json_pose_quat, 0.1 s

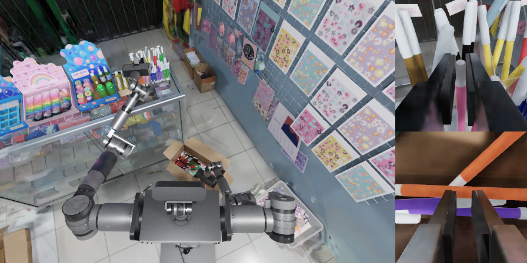R 351 -126 -555, -7 5 -100, -56 -83 0, 10. L 896 306 168, 93 8 -35, 10 -99 3, 6. Camera -100 -39 1101, 48 -2 -88, 1 -100 2
{"right": {"position": [0.351, -0.126, -0.555], "rotation": [0.015, -0.956, 0.290, 0.043], "gripper": 0.010}, "left": {"position": [0.896, 0.306, 0.168], "rotation": [0.017, -0.821, -0.048, -0.569], "gripper": 0.006}}

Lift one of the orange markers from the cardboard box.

{"right": {"position": [0.351, -0.127, -0.555], "gripper": 0.008}, "left": {"position": [0.897, 0.306, 0.162], "rotation": [0.017, -0.821, -0.049, -0.568], "gripper": 0.002}}
